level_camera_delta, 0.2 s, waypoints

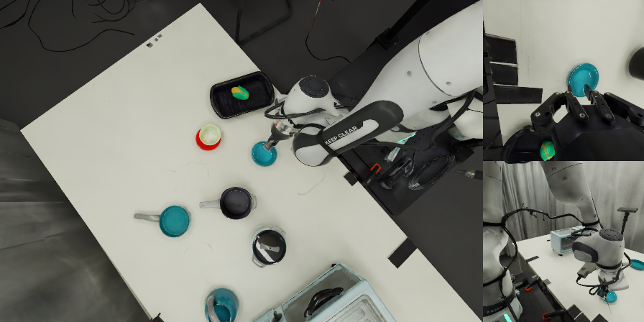R 110 821 179, -17 97 -19, -65 -25 -72, 36. Camera 869, 0 99 14, 100 0 0

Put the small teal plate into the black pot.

R506520500501500500501
